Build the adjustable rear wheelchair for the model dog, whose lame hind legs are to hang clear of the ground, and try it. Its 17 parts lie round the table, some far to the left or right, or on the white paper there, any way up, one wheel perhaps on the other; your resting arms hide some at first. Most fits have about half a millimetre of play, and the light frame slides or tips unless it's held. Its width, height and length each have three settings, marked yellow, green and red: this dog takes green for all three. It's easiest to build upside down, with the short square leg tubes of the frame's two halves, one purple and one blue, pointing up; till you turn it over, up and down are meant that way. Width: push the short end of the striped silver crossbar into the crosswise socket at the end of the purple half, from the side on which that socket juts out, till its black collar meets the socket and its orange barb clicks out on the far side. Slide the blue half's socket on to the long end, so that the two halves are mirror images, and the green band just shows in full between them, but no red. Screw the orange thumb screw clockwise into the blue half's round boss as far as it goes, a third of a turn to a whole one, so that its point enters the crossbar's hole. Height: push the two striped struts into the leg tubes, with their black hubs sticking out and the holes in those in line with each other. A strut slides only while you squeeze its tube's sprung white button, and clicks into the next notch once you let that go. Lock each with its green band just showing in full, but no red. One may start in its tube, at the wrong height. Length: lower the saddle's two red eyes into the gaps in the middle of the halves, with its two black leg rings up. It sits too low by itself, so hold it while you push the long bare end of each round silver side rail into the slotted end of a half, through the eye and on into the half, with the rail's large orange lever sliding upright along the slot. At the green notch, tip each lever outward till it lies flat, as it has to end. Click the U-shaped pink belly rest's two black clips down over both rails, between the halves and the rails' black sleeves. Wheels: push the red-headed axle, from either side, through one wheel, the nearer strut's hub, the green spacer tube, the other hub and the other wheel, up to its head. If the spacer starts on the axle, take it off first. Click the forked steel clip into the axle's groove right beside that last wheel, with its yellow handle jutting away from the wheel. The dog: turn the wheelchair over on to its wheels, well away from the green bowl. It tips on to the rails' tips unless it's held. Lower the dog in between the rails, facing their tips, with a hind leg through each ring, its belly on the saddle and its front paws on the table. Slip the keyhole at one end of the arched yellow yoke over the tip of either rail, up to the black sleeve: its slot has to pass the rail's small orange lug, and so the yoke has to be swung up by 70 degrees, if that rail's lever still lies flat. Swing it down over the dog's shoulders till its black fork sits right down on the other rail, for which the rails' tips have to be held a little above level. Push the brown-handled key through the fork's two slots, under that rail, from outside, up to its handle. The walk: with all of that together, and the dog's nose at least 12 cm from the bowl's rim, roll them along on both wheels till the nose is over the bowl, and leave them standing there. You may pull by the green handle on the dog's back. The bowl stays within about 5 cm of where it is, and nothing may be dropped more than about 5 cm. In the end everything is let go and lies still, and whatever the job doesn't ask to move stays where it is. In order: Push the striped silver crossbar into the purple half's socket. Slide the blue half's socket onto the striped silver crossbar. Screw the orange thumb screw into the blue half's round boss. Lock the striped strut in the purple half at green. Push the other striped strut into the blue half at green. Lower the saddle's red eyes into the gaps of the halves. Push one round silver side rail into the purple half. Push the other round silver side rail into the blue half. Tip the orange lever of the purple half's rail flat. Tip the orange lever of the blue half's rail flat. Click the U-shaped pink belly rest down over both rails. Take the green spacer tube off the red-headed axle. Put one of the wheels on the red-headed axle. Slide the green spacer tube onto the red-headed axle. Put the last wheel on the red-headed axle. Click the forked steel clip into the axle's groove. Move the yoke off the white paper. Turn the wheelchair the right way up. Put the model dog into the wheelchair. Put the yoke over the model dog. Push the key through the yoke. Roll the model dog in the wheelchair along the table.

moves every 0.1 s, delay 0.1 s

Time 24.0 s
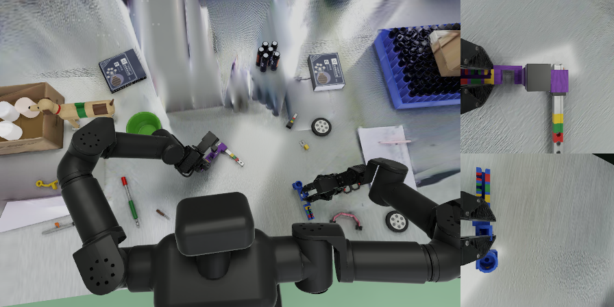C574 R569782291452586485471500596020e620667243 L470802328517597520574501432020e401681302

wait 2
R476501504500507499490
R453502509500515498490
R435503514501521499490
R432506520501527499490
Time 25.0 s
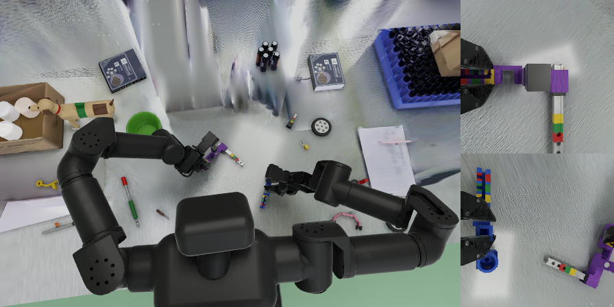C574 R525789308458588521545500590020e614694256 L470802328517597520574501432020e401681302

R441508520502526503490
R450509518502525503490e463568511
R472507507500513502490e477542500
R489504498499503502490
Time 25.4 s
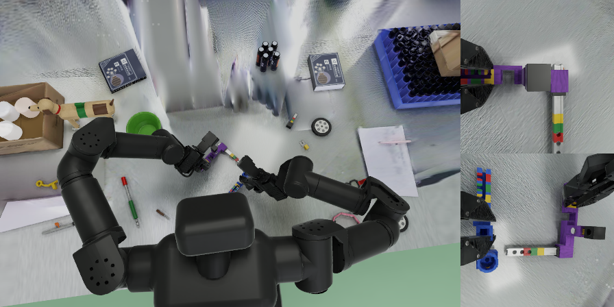C574 R509791314463586534566499575020e606713263 L470802328517597520574501432020e401681302

R501502500
hold
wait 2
R499503502500501502490
R497506504500501504490
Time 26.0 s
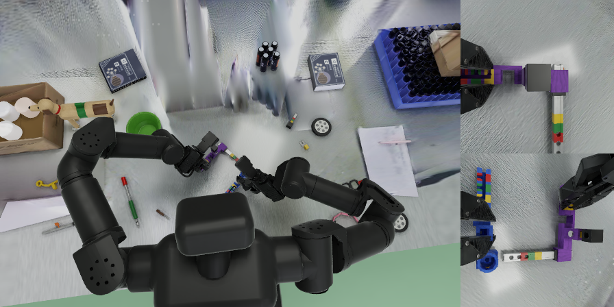C574 R509792314461586534567500574020e604715262 L470802328517597520574501432020e401681302

R500506502
R502504499
hold
R498501501
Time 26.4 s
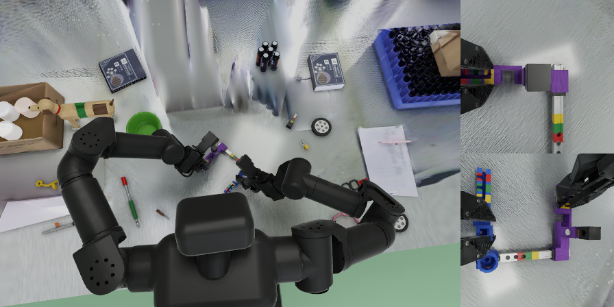C574 R508793315460585534567502574020e604715262 L470802328517597520574501432020e401681302

R496501502
R496499502
R496499503
R496500505
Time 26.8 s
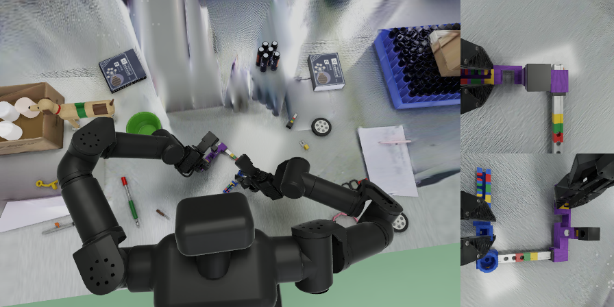C574 R507793316460585534567502574020e604716262 L470802328517597520574501432020e401681302

R496499504
R498499502
hold
hold
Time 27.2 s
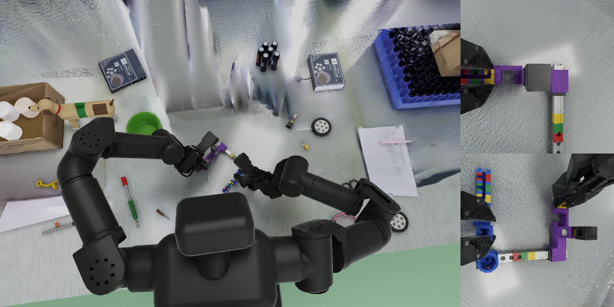C574 R506793317460585534567502574020e602718264 L470802328517597520574501433020e401681302

hold
R495500504
R490500508
R488499510
R489499510
R493499506
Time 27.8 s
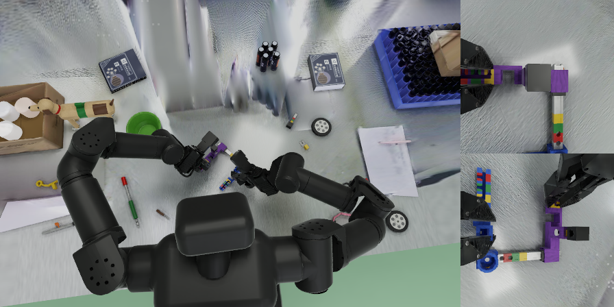C574 R502793320460585534567502574020e599720266 L470802328517597520574501433020e401681302

R494499505
R494500505
R494500506
R495500504
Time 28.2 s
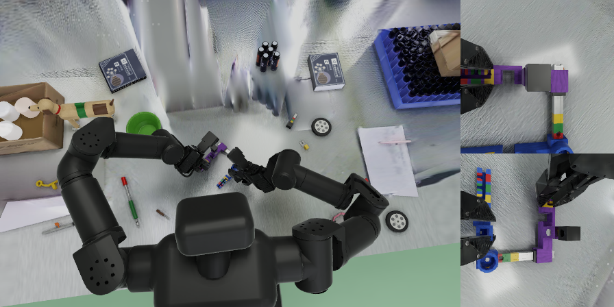C574 R500793322460585534567502574020e596722268 L470802328517597520574501433020e401682302

R496501502499500499490 L500502500501500499490
R497502501499500497490 L500505500
R498503501 L499506500
R498501501 L499504500
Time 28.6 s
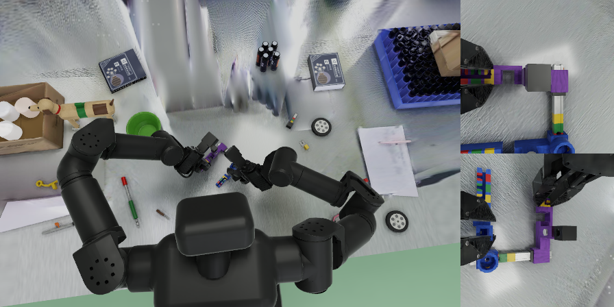C574 R499794323462586533567501574020e594723270 L470803328518596520574500432020e401682301

L499502500
hold
hold
hold
R500500500500500499514 L500501500500500500514
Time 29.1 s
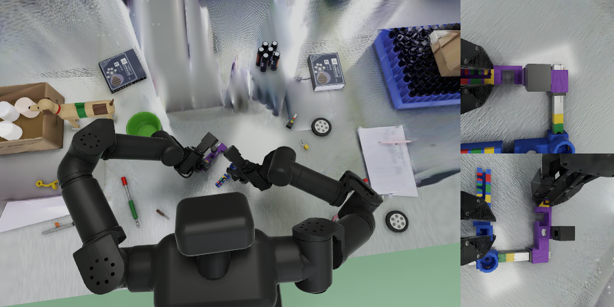C574 R499794323462586534567501574020e594723270 L470803328518596520574500433020e401683301

R500500499500500499512 L500500500500500500512
R499500500500500500510 L500500500500500500510
hold
hold
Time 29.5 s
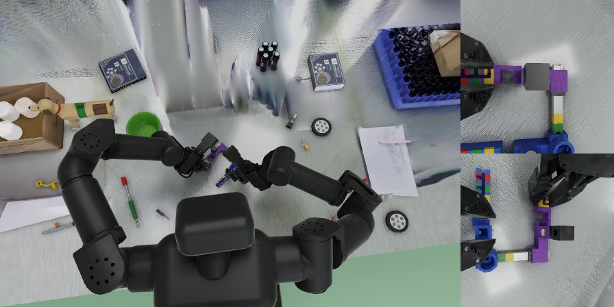C574 R499794323463587534567500574030e593723270 L470803328518596520574500432031e400682301

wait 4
L498489498
L496478496
R504490497 L495466497
R508481493 L495461497
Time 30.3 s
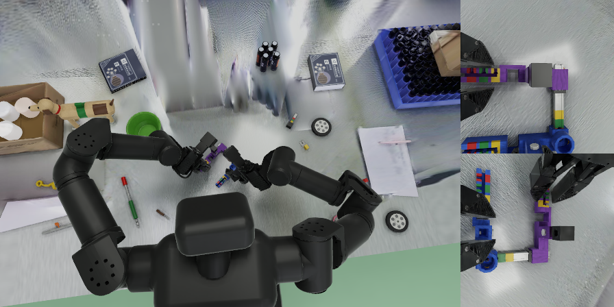C574 R499793322462587533567501574031e594722270 L469796326518596520574500433031e397679300

R513471493 L494474486501508500500e484487491
R514466493500501500500 L494490476500515501500e487495492
R509477498 L492499459497523502500
R504492502 L491499453497529502500
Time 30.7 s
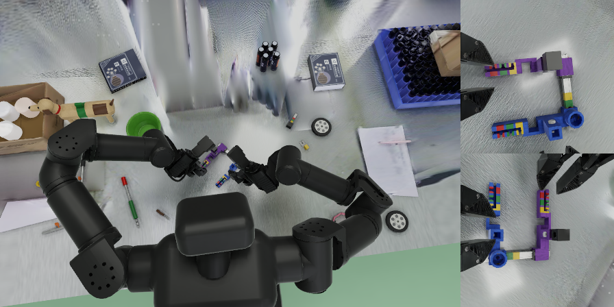C574 R503782319462587533568502573031e598719270 L467790316521597515558500418031e392674297

R502499500 L487500445498532501500
L486500441498535500500e483499488
L485500438498536499500e481501486
R502500500 L487500439498536498500
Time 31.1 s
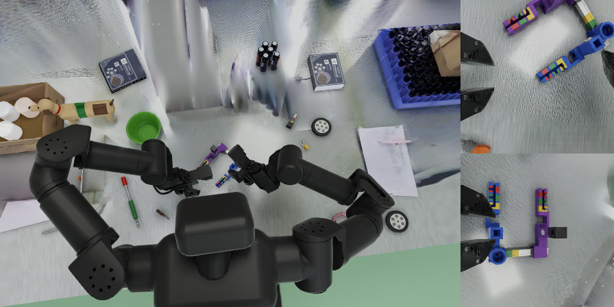C574 R503782319462587533568502573031e598718270 L462791294525597501510499401031e387672293

R502500501 L486500442498533497500
L486500449499530496500e486496487
L490500459500525496500e490495490
L494499467500521496500
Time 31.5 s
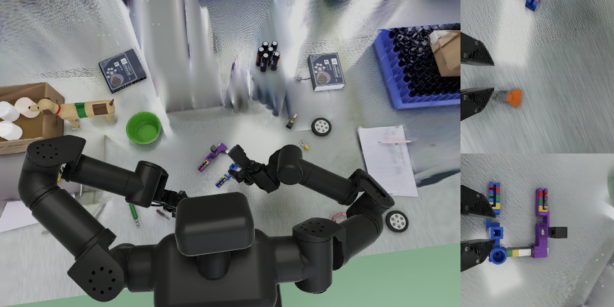C574 R503782319462587533568501574031e599718270 L457791273528595489465499406031e382670289

L496499482500511498500
L496500494
hold
hold
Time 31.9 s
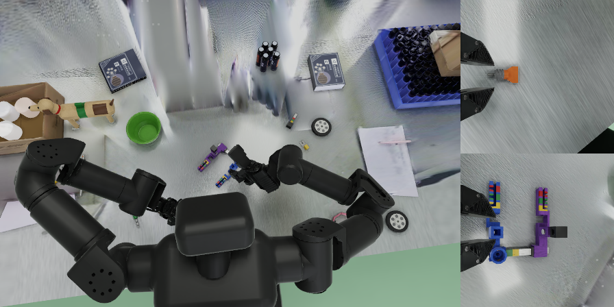C574 R503782319463587533568501573031e599718270 L456791269528595485456499410031e382669288

hold
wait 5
L502510500
L503521500501499499500
L504525498
